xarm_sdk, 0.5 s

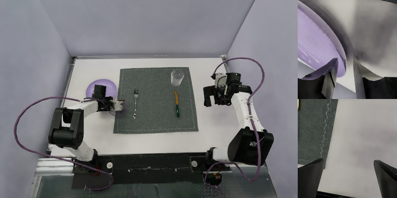R 302 -344 146, 47 10 -87, 20 -98 -1, 91. L 356 309 24, 46 1 -89, -89 -1 -46, 29. Camera -156 27 953, 51 -2 -86, -2 -100 1
right.set_servo_cartesian([302.0, -344.2, 146.5, -179.5, -29.1, 11.2])
right.set_gripper_position(847)
left.set_servo_cartesian([355.6, 308.7, 23.9, -152.3, 0.2, -89.3])
left.set_gripper_position(273)

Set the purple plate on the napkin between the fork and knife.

right.set_servo_cartesian([301.8, -344.3, 146.3, -179.4, -29.1, 11.2])
left.set_servo_cartesian([363.8, 307.2, 23.2, -152.6, 0.6, -89.3])
left.set_gripper_position(276)
